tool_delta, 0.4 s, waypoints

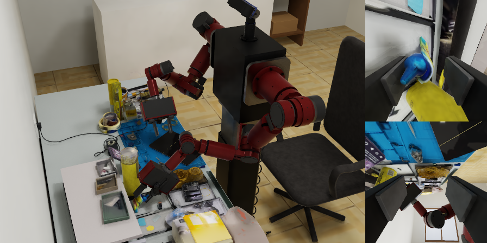R -84 1129 1572, 25 70 -67, 94 -1 34, 54. L -162 1222 1260, -66 71 -25, -66 -71 -25, 45. Camera 1276, 0 56 83, 100 0 0

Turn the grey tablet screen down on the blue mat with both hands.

R506503495499496510500 L503487391502499500501
